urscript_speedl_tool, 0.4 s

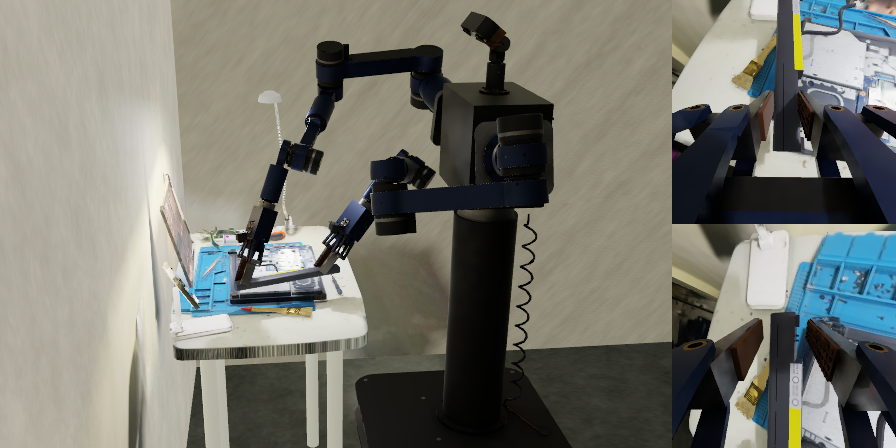R -227 771 1720, -30 87 -38, -39 25 89, 42. L -34 768 1797, -59 77 -25, -40 0 92, 25. Camera 853, 0 34 94, 100 0 0

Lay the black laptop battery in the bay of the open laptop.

speedl(in_tool([0.001, -0.003, 0.001, 0.01, -0.01, 0.00]), a=5) # right
rq_move(255) # right
speedl(in_tool([-0.002, 0.001, -0.002, 0.01, 0.03, 0.01]), a=5) # left
rq_move(255) # left
